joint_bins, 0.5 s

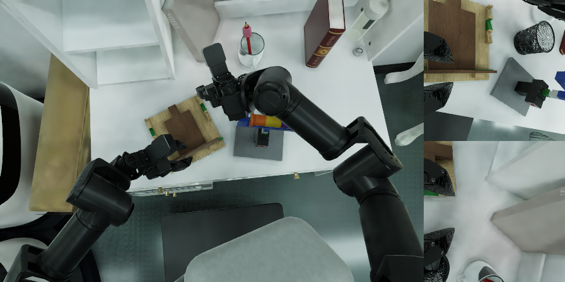R joints -52 -16 52 -84 -93 56 -60, 559 4 126, 53 15 -84, 30 -95 2, 52. L joints -4 46 -25 -132 9 58 -43, 360 101 89, 23 -60 -77, -93 -36 0, 30. Camera 201 41 1003, 20 -2 -98, -10 -99 0

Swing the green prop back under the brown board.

134 128 140 115 125 110 120 144 139 141 142 121 133 128 124 83
